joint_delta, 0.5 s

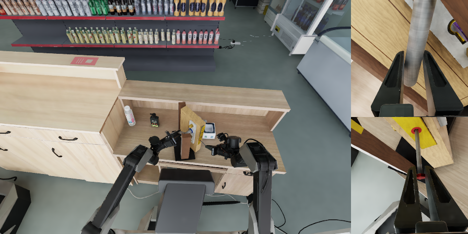R joints 7 125 -49 -46 39 5, 439 -179 160, 55 71 -45, 52 -71 -48, 9. L joints -25 161 -91 -85 -31 42, 518 -12 193, 55 -82 18, -54 -51 -67, 19. Camera -59 5 1013, 65 1 -76, 1 -100 0

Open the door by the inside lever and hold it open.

R511511471516491506491 L494502502503492494481
